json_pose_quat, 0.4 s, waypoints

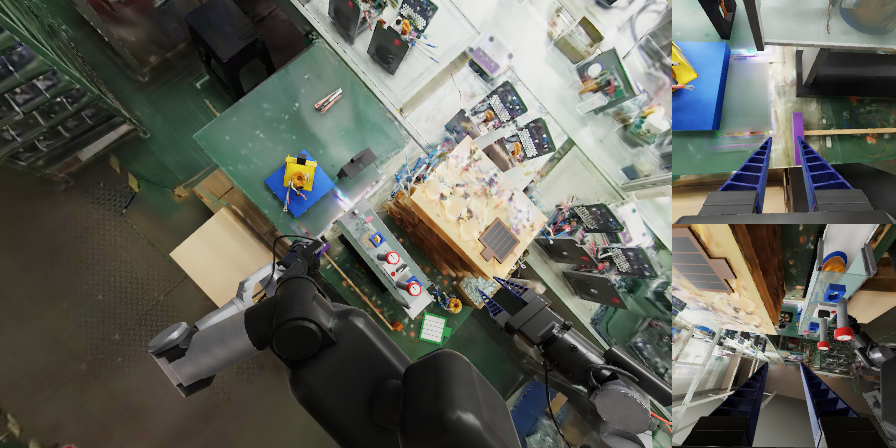R 363 -88 444, 17 69 -70, -98 7 -17, 48. L 139 263 69, 63 -6 -77, -4 -100 5, 39. Camera 75 312 1058, 18 -4 -98, 71 -68 16
{"right": {"position": [0.363, -0.088, 0.444], "rotation": [0.330, -0.653, 0.652, 0.198], "gripper": 0.048}, "left": {"position": [0.139, 0.263, 0.069], "rotation": [0.029, 0.942, -0.009, 0.334], "gripper": 0.039}}

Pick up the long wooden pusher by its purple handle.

{"right": {"gripper": 0.047}, "left": {"position": [0.138, 0.235, 0.062], "rotation": [0.017, 0.938, -0.014, 0.346], "gripper": 0.040}}
